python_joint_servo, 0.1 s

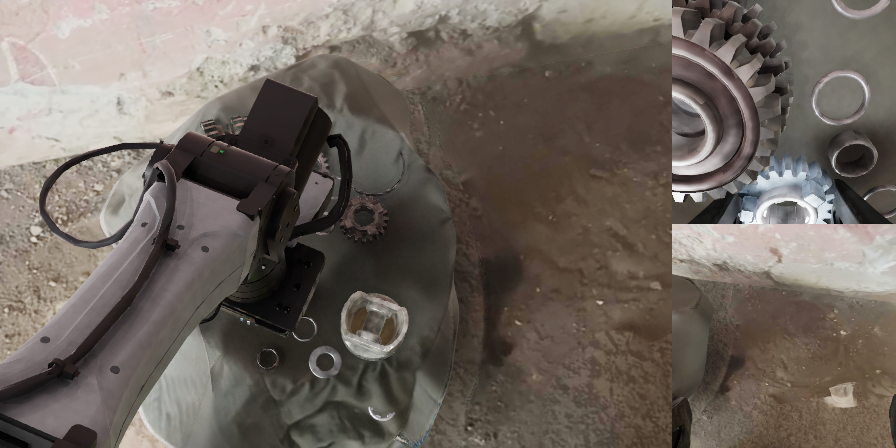R joints -12 77 98 -83 -6 -11, 280 -353 304, 49 0 -87, 1 -100 1, 98. L joints -41 117 82 -56 0 1, 279 66 13, -2 1 -100, -67 -74 0, 43. Camera 92 60 764, 29 -10 -95, -33 -95 0
right.servo_j([-0.209, 1.339, 1.715, -1.440, -0.104, -0.193])
right.gripper.move(0.098)
left.servo_j([-0.720, 2.044, 1.428, -0.973, -0.002, 0.015])
left.gripper.move(0.043)

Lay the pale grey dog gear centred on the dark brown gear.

left.servo_j([-0.718, 2.022, 1.422, -0.979, 0.000, 0.015])
left.gripper.move(0.032)
